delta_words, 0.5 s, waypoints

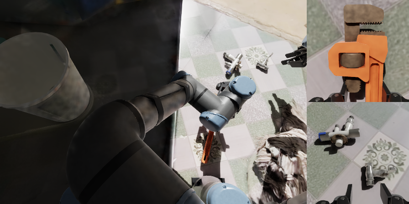R 602 688 477, -39 87 31, 62 0 78, 45. L 265 796 236, -1 100 -1, 94 1 -34, 51. Camera 828, -1 93 36, 100 2 0

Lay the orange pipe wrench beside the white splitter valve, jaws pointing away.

R right 0 tipaway 0 close 1 L right 1 up 36 away 2 tipaway 0 close 40
